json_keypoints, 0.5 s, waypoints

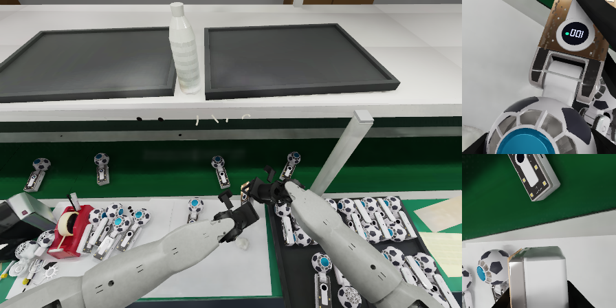R 566 -2 125, 39 60 -70, -16 -70 -69, 31. L 459 7 139, 48 -32 -81, 32 -80 51, 64. Base. Camera 160 59 862, 63 0 -78, 0 -100 0
{"right": {"points": [519.0, -74.3, 209.0, 569.9, 15.8, 142.9, 561.5, -20.3, 107.2]}, "left": {"points": [401.0, 46.3, 236.3, 472.2, -26.1, 159.8, 445.3, 41.0, 117.2]}, "base": [0.0, 0.0, 0.000]}

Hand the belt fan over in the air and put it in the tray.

{"right": {"points": [519.4, -73.6, 211.3, 570.2, 13.7, 143.1, 563.1, -16.7, 112.7]}, "left": {"points": [401.2, 46.1, 236.4, 465.7, -9.6, 149.3, 451.9, 24.5, 127.7]}, "base": [0.0, 0.3, 0.000]}
